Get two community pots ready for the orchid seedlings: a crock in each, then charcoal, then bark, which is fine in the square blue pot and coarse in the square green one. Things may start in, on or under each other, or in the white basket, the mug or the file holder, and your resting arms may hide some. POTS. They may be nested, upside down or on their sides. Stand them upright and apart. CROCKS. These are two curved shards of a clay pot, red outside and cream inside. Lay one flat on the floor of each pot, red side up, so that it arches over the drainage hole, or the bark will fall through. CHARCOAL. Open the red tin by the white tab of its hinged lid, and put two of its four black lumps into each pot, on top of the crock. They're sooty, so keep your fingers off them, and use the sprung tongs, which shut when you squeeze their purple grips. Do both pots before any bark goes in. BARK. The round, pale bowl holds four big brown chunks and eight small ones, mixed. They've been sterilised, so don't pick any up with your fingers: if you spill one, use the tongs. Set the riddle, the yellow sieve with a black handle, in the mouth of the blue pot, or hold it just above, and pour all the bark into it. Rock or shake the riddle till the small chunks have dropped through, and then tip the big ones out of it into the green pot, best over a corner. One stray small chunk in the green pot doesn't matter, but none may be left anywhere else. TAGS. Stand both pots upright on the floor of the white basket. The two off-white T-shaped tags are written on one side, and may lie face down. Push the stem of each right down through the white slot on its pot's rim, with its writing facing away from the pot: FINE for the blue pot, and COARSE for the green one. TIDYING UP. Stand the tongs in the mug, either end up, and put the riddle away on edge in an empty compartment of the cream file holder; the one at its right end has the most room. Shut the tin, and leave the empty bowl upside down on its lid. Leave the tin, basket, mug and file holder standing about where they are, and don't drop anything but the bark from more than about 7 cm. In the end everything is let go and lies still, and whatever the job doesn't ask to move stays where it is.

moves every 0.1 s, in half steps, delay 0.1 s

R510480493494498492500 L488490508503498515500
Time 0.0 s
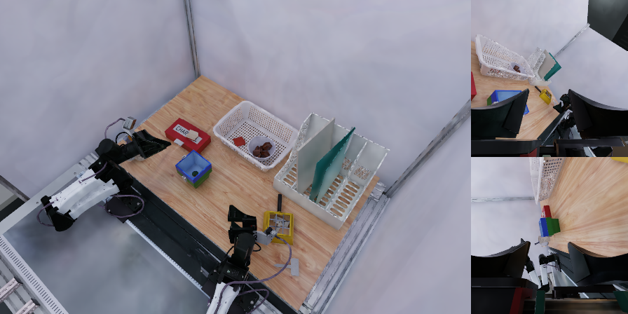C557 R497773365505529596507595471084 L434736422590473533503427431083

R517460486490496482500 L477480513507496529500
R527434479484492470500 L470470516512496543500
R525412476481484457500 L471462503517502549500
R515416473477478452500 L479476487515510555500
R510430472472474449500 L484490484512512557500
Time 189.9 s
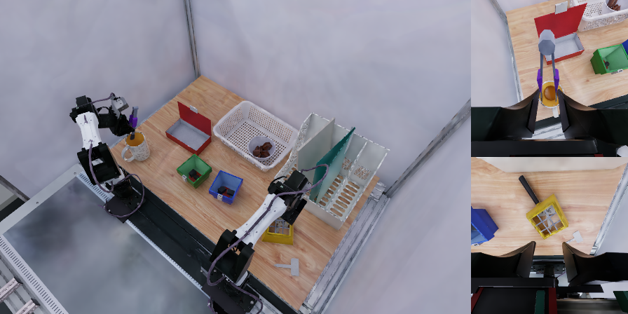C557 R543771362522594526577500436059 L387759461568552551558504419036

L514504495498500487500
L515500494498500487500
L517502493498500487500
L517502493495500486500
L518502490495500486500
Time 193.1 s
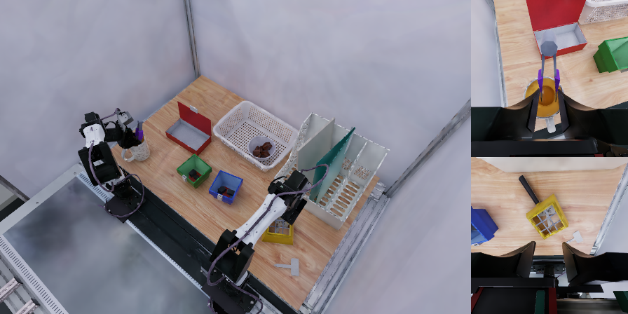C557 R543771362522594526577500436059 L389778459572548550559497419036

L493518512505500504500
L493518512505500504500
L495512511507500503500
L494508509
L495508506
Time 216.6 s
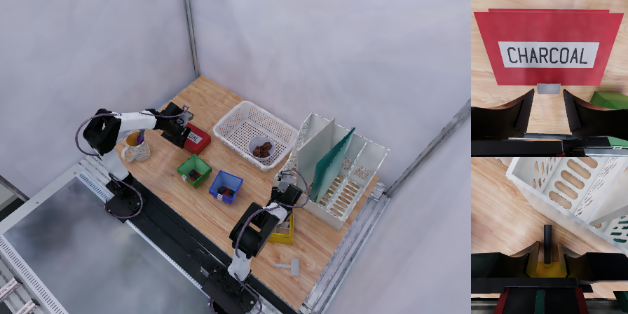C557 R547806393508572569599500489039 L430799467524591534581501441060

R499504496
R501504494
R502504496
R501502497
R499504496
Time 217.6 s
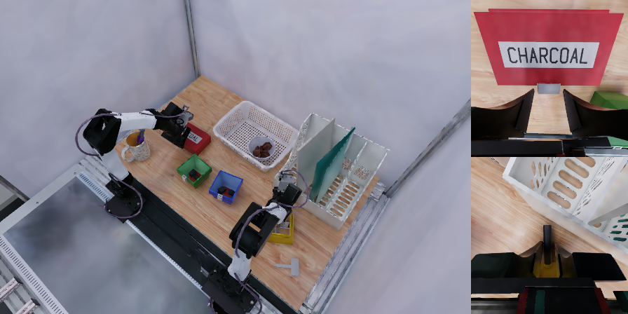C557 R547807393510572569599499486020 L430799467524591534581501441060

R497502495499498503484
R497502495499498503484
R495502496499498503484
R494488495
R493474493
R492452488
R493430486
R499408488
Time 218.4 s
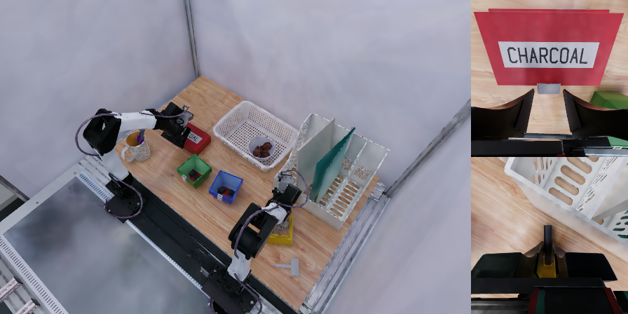C557 R545806391508574567599501486017 L430799467524591534581501441060

R508390497508498494490
R517404508510498493490
R519426514512498492490
R517450515510498493490
R517460515508498494490
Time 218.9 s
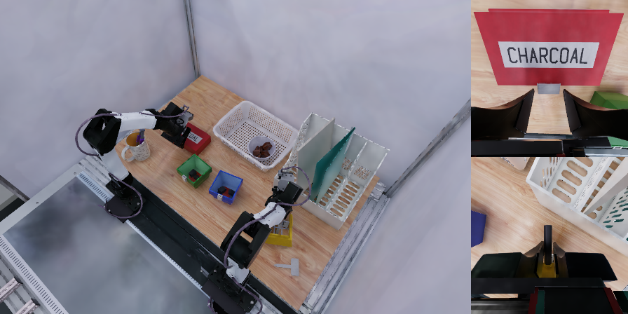C557 R544797388507575565599503486017 L430799467524591534581501441060

R520458518510498493490
R521456520512498492490
R519458521513498491490
R514466517510498493490
R508478512508498494490
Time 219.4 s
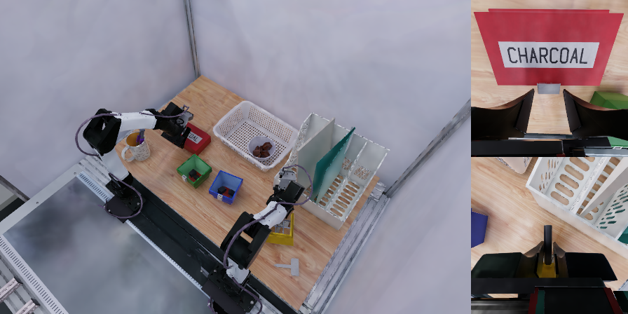C557 R545794389507574567599502487017 L430799467524591534581501441060

R506486508
R504496502
hold
hold
hold
hold
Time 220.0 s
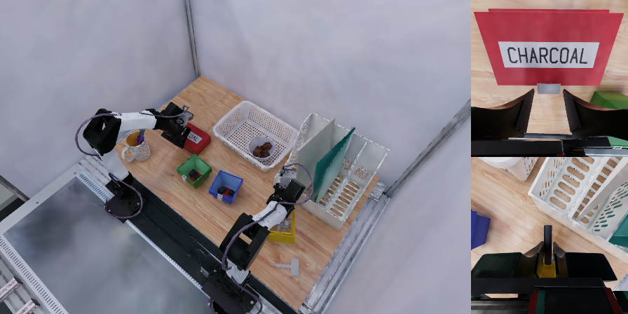C557 R546792390508572569599501488017 L430799467524591534581501441060

hold
hold
R499504498
R496504498
R498504497
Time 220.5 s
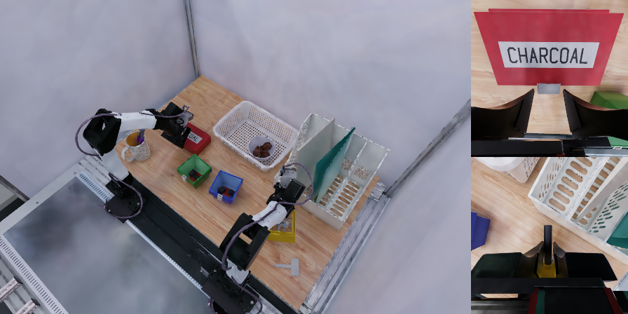C557 R546792390508572569599500488017 L429799467524591534581501441060

R476496492495502506490 L497480495
R452488487492502513490 L493458490
R424480481486504522490 L496442483502506499500
R405478475481506530490 L505430482508512497500
R415490475480508531490 L512440489508512497500
R417490474476510536490 L525450483512522497500
R418486476474512540490 L533458478518528498500
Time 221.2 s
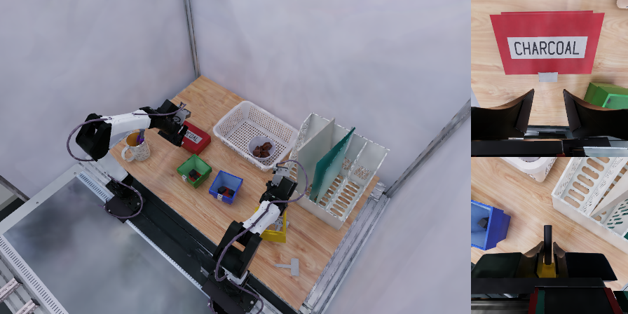C557 R535787388501574567599509488017 L428790464526590535579501439060

R422484481474510537490 L531464479518528498500
R410478481473510542490 L532462473523532494500
R404476480471512546490 L529466471525534495500
R420484482475510541490 L523482477521528498500
R412484485473510545490 L529476478524530496500
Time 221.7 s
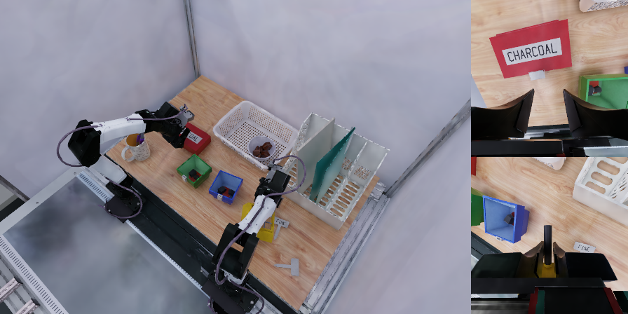C557 R522782388489580560595526482017 L434783457537584539567505426060

R408486485469510550490 L533472478528532495500
R396484493466510557490 L536466468532536493500
R389486500462510562490 L540458463537540490500
R389494500459510564490 L537454465537540487500
R389494503457512565490 L535456466537538487500
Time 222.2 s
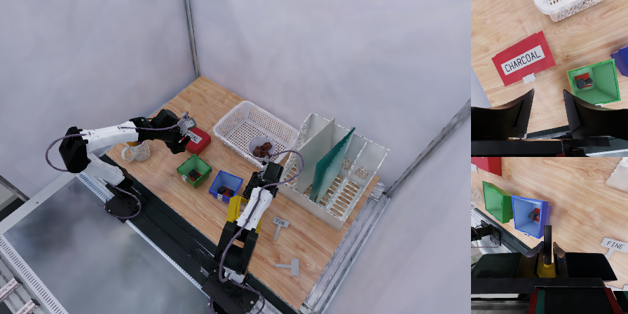C557 R508778389472580553585546476017 L439776449550576541549514414060

R387490509457512565490 L533458463537538487493
R388486516457512565490 L535456462538538484493
R388486523459510564490 L531458460538536484491
R391486528459510564490 L529456461536534482500
R413488518464508551490 L525466476529524485500
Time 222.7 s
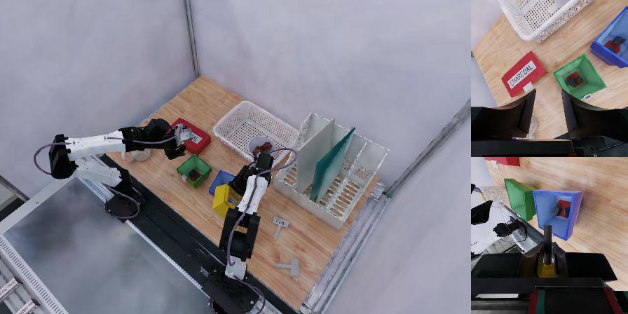C557 R491776395449575542566565464017 L444768438567563539528528408051

R416488523467508547490 L523468480527522486500
R416484533469510547490 L521468478527522486500
R420486535470508545490 L521472474525522488500
R415488543470506545490 L519468470523522484493
R414490548472506544490 L518466473523520484493
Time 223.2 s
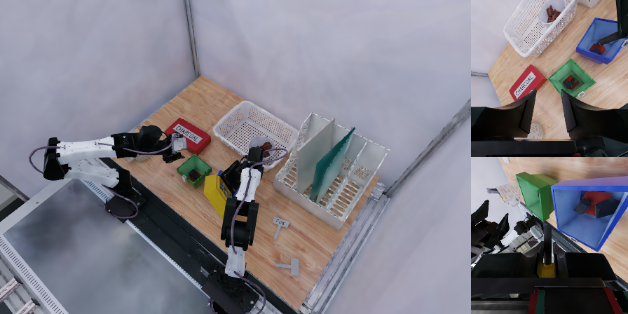C557 R478775401434566535549573453017 L445763431578552535515539409049

R410486556473506545490 L517468472525520483495
R429488538476504536490 L516476482520514487500
R430488543476504533490 L515474480520514484500
R431488547478504532490 L513470477522516483500
R427488552478504532490 L513468469522518483500
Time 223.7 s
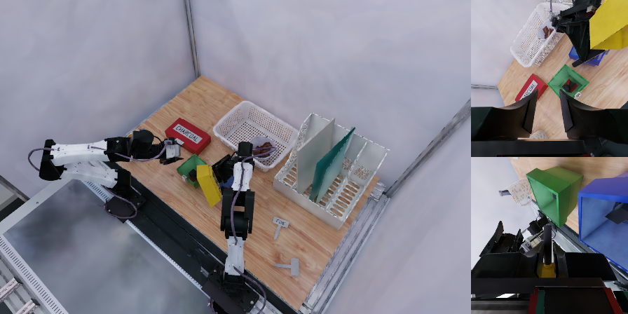C557 R467774410425557533535576446017 L446758425586542530507548413044

R439496534481502525490 L509460460526524478493
R459498514482500520490 L508452456527526472493
R479496505486500515490 L505450451529528468493
R486498500486500512490 L503450447529528468500
R487500499488498511490 L498448448530526465500
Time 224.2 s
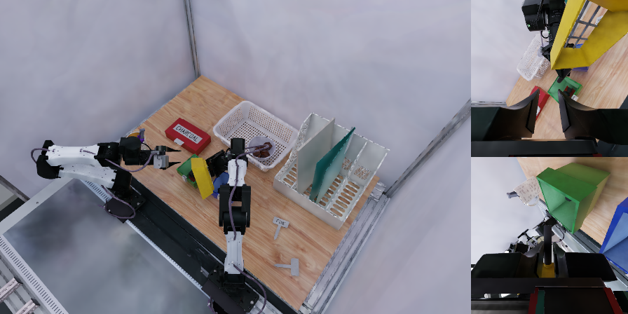C557 R459773416421552532527577442017 L445752415595525517499559419036

R486502497487498509490 L494448448529526464500
R488504496488498508490 L491448455526522463500
R494506495489498505490 L490452463522518465500
R494504492492498503490 L493456471520514469500
R496502493 L499468484514508478500
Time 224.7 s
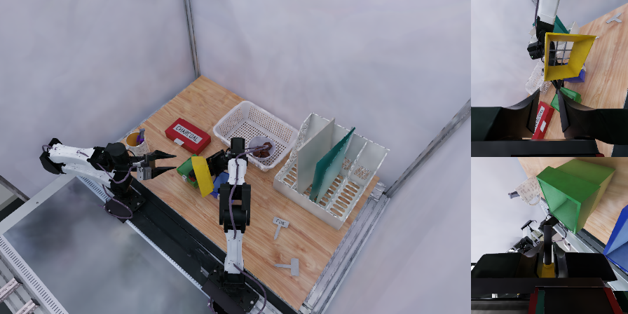C557 R459773417419550530524576440017 L442745405600504501498571429035

R497500495 L513476494509502484500
R497500495 L523482499505498489500
L529488500503500493500
L532492498
L532492498
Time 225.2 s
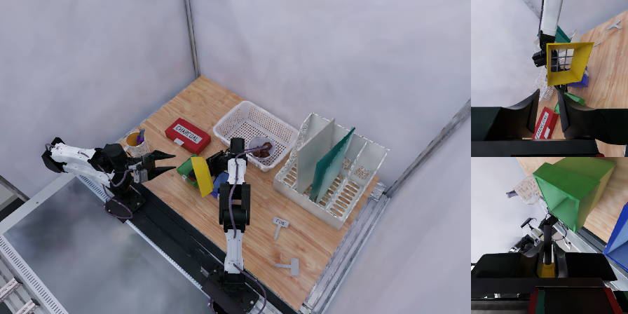C557 R458773416418550529524575438017 L442742404600497498501574433035

L532490493500504493500
L530488491502504492500
L523488494502504492500
L517488493500504493500
L513490494500502493500
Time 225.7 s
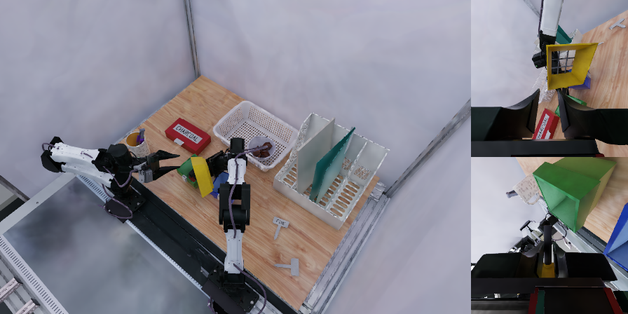C557 R458773416418550528524575438017 L446742404600497498501575434035

L511492495
L511496495
L511498498
L509498496
L505498497
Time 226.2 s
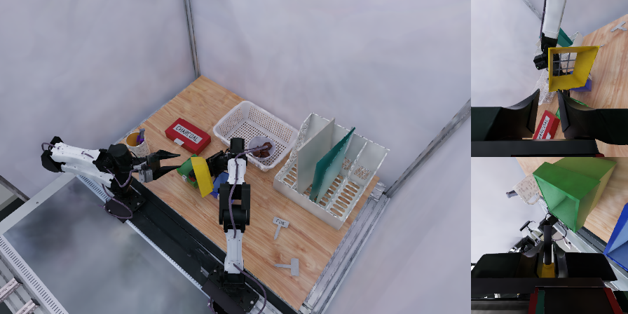C557 R458773416418550528524575438017 L447741404600495498503575433035

L503496498
hold
hold
hold
L499504498
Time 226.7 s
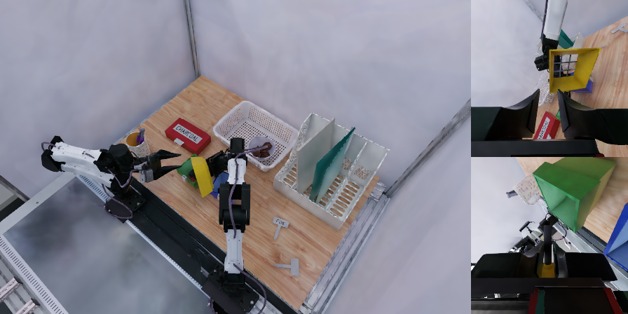C557 R458773416418550528524575438017 L447740403600493498504575433035

L499504498
L499504498
L500504500
L500504500
L500504500
L511506502
L524506503499502503500
L535506505
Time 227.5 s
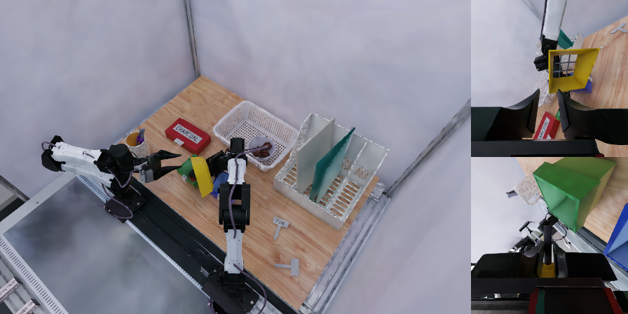C557 R458773416418550528524575438017 L448741403600494498503575434035

L541498506
L540486502497504495500
L538476499494504492500
L528468498495504489500
L524460500494504485500
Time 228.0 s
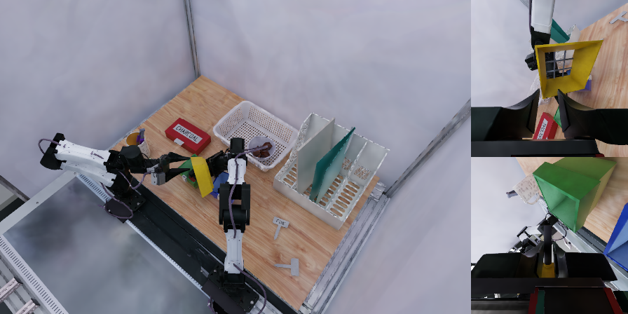C557 R458773416418550528524575438017 L456747404600502498497576435035

L523454501494504485500
L524456500494504485500
L522456497494504487500
L521456495494504487500
L521456495494504487500
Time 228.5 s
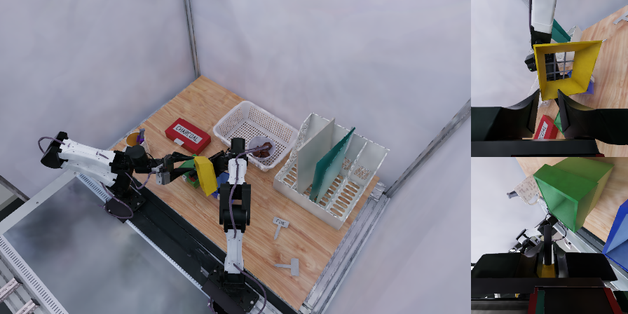C557 R459773416419550529524575438017 L459747405600501498498576435035

R493500497 L525456495494504487500
R491500497 L524456493495504489500
R488500496 L520456494495506489500
R481500494 L514456493495506489500
R478500493 L512456492495506489500
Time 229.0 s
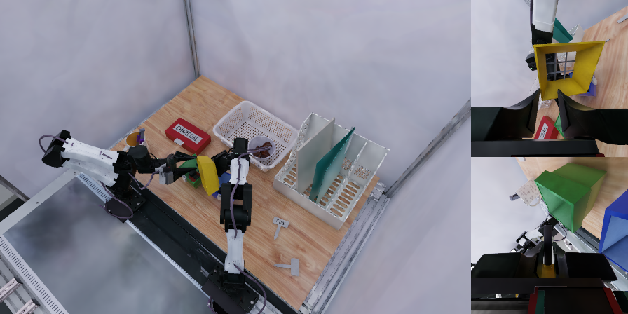C557 R461773417419550531523575438017 L461747405600500500500576435035

R478500493 L510456490495508489500
R478500493 L510456490495508489500
R478500493 L510456490495508489500
R478500493 L510456490495508489500
R478500493 L510456490495508489500
R478500493 L510456490495508489500
R478500493 L510456490495508489500
R478500493 L510456490495508489500
R478500493 L510456490495508489500
R478500493 L510456490495508489500
R478500493 L500500500500500500500
R478500493
R478500493
R478500493
R478500493 L494496502
R481500494 L487496502
R480500492 L483490500499500498506
R483500492 L484488498499502498506
R489500495 L489484498498502497512
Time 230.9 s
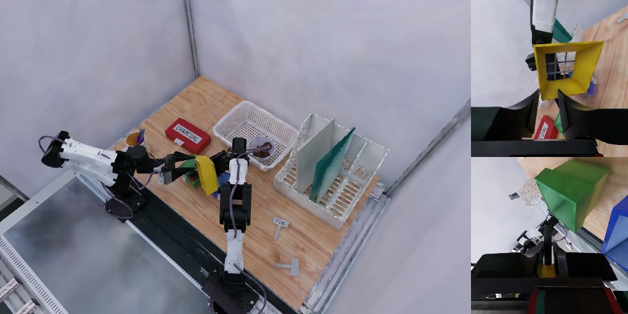C557 R459773417419550530523575438017 L460747405600501499499576435038

R495502496 L493470500497502492508
L496464501495502489511
R513500501 L496458501494502487505
R533500509500508500490 L497462499495502489500
R538500513498510501490 L499462498495504489500
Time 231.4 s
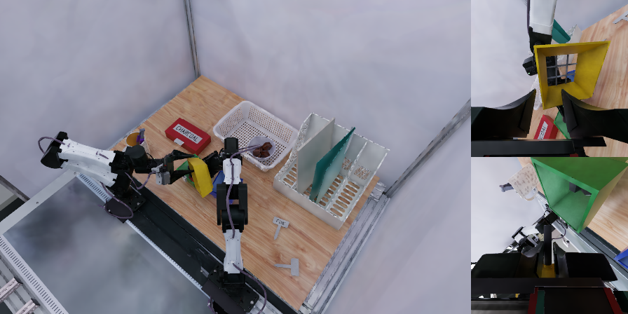C557 R453773414417550525527575440017 L459747405600501498498576435052

R527500508498508501490 L499464498495502489500
R511500502 L500464500495502489500
R496500498 L498464501495502489500
R495500496 L498464501495502489500
R495500496 L498466501495500489500
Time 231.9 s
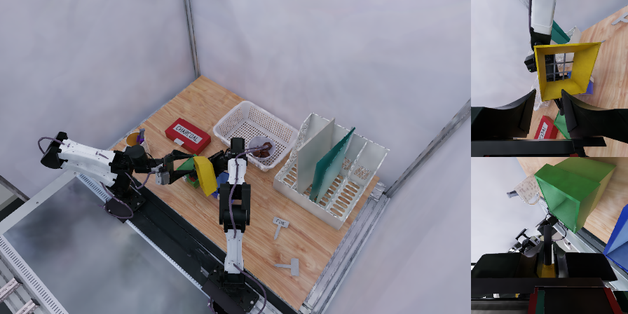C557 R458773416418550529524575439017 L459747404600500497498576434052

R496500498 L500468500496500491500
R496500498 L502474499497500492500
L502482499
L500494500
hold
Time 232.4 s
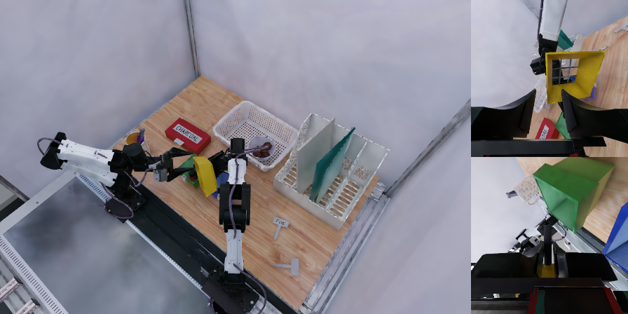C557 R458774416418550529524575438017 L459742404600495497502574433052

hold
hold
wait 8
L508502502
L514502503499502503500
L521500503
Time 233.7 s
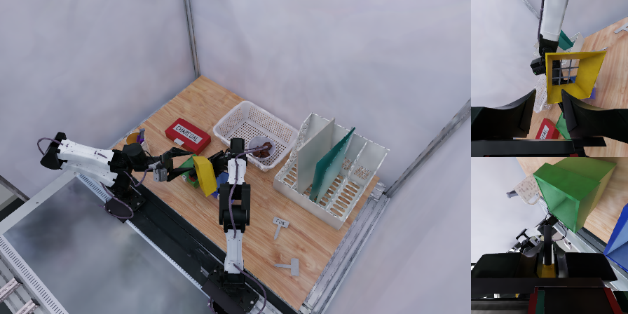C557 R458773416418550529524575438017 L459742404600495497502574433052

L525494505
L527488504497502499500
L524482503
L518478502497502495500
L518478502497502495500
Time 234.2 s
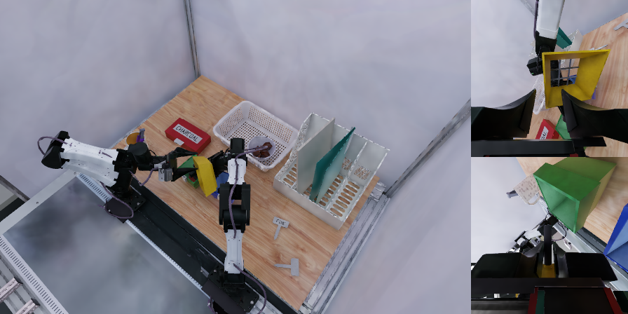C557 R458773416418550529524575438017 L463744405600499496499574433052

L518480502495502496500
L519482504495502496500
L514484503
L508486502
L504486499
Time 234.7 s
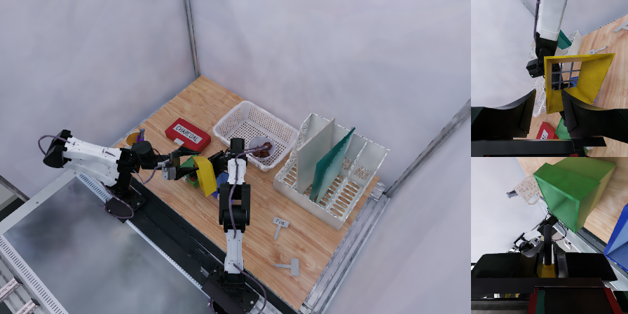C557 R458773416418550529524575438017 L465744406600500495497573432052

L503484501
L504484502
L503484501
L503490501
hold
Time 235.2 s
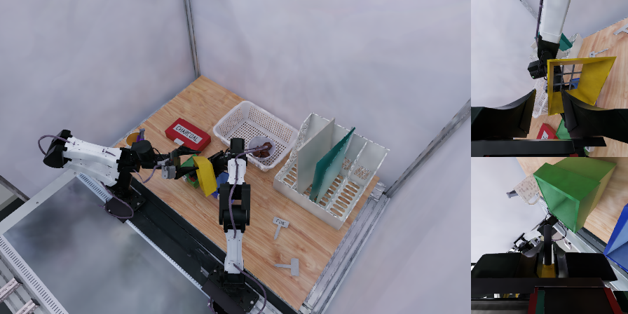C557 R458773416418550529524575438017 L466742406600497495498572431052

L500504500
L500506500
L500504500
L500504500
L500504500
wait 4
L500504500501500502460
L500504500501500502460
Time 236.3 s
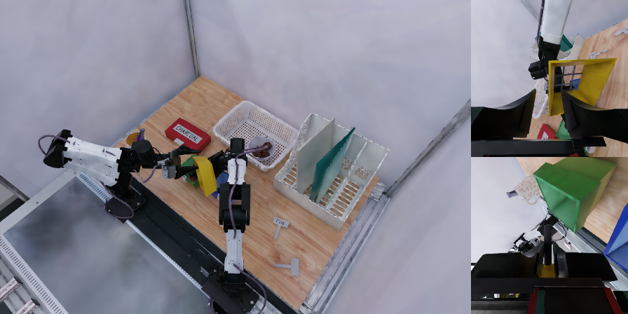C557 R458773416418550529524575438017 L466741406600497495499572431046

L500502500500500500461
L498502501502500499487
L499500503502498499492
L499498503502498499492
L499498503502498499492
R502502499501500497522
R502502499501500497522
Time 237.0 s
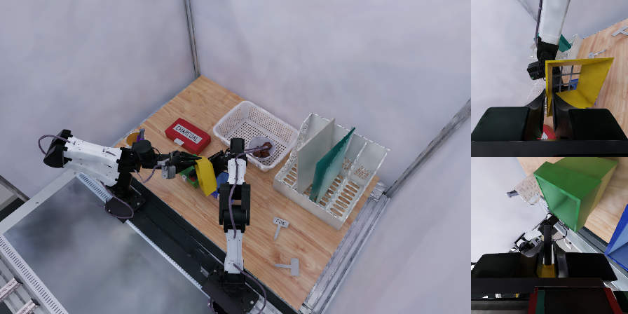C557 R458773416418550529523575438017 L466742405600498494497572431009

R502502499501500497520 L499500503
L499500503
hold
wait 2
R516498502
R531496503
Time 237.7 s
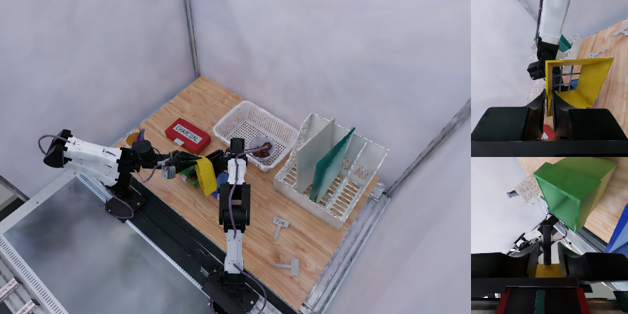C557 R458773416418550529524575438038 L466742405600498494498572431009

R544492504
R546490507 L499502503
R547492509 L499504503
R532500507 L499504498
R525506505493500504500 L499504496
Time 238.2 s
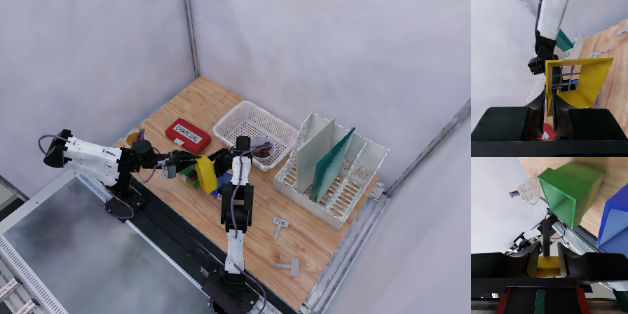C557 R464770416419551530526576441038 L466741406600497496500573431009

R521510505493500504500 L499504496
R526510509493502504500 L499504496
R528512513493502504500 L499504496
R529514514493502504500 L499504496
R526516514491502504500 L499504496
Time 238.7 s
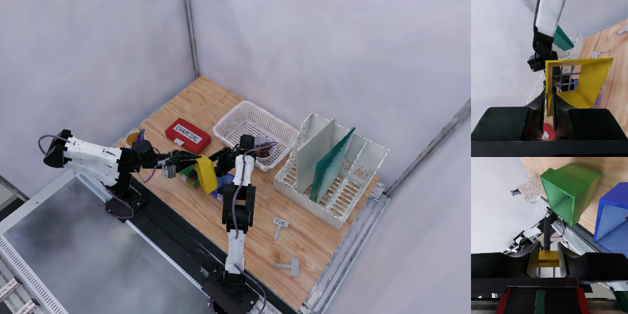C557 R467768416419551530527577442038 L466741406600497496500573431009

R520522511489502505500 L499502496
R514526510489502505500
R511528509489502505500
R510528510489504505500
R511528512489504505500
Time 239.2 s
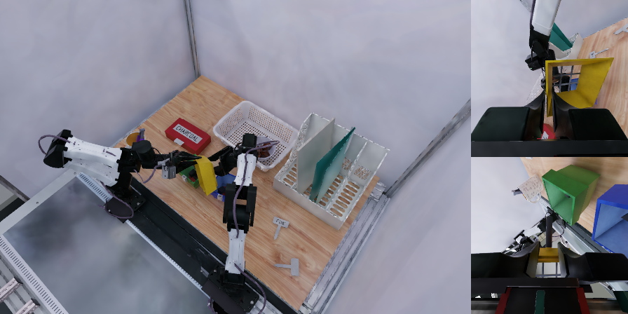C557 R468767416419551530527577442038 L466742406600498495498573431009

R511528512489504505500
R510524510491504504500
R506514508493502504500
R502500506
R498492504
